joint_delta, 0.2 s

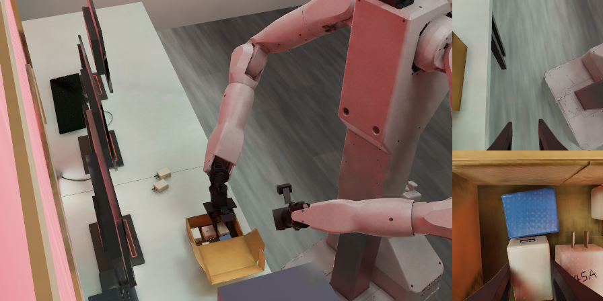R joints -27 -46 63 81 -12 -36 36, 508 -220 28, 12 27 -96, 92 -39 1, 36. L joints 39 36 -80 -92 9 12 53, 387 -53 132, -28 -60 -75, -91 41 1, 23. Torso joints -144. Base. Head -44 60. Camera 1360 851 1548, -48 -59 -65, -78 63 0

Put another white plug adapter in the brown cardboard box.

R501502500497500505494513 L500500500500500500500501
